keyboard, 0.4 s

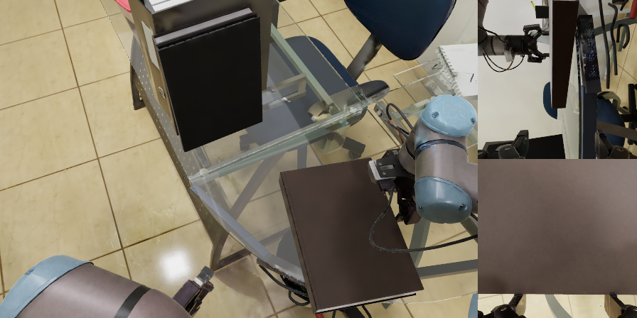R 328 837 399, 0 100 0, -18 1 98, 87. L -64 826 228, 61 8 79, -8 100 -4, 75. Camera 871, -1 86 52, 100 1 0

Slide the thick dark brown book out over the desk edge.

R> a24 w2 q2
